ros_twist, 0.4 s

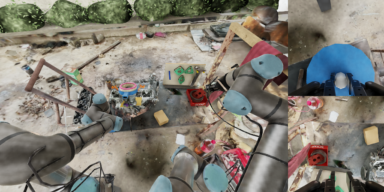R 375 -362 419, 48 0 -88, -2 100 -1, 25. L 432 265 42, 0 0 -100, 34 94 0, 25. Camera -43 26 924, 63 -4 -77, -8 -100 -2

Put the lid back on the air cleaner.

right_twist: {linear: {x: 0.000, y: 0.000, z: 0.000}, angular: {x: 0.00, y: 0.00, z: 0.00}}
right_gripper: {position: 0.025}
left_twist: {linear: {x: -0.031, y: 0.029, z: 0.032}, angular: {x: 0.00, y: 0.00, z: 0.00}}
left_gripper: {position: 0.000}
